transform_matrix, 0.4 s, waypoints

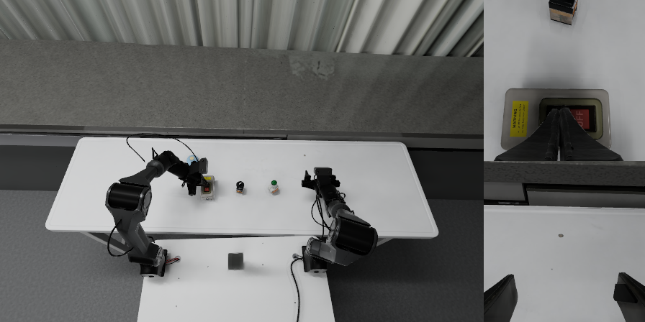R 307 -336 101, 88 -3 -47, -3 -100 0, 69. L 286 121 71, -1 -55 -84, -100 0 1, 0. Camera -170 -17 1029, 51 -2 -86, -3 -100 0
right matrix: 0.472 -0.030 0.881 0.307 -0.014 -1.000 -0.027 -0.336 0.882 0.001 -0.472 0.101; gripper: 0.069
left matrix: 0.001 -1.000 -0.005 0.286 -0.836 0.002 -0.549 0.121 0.549 0.005 -0.836 0.071; gripper: 0.000

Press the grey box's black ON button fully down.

right matrix: 0.471 -0.030 0.881 0.307 -0.012 -1.000 -0.027 -0.336 0.882 0.002 -0.472 0.101; gripper: 0.070
left matrix: -0.007 -1.000 0.004 0.287 -0.840 0.003 -0.542 0.120 0.542 -0.007 -0.840 0.060
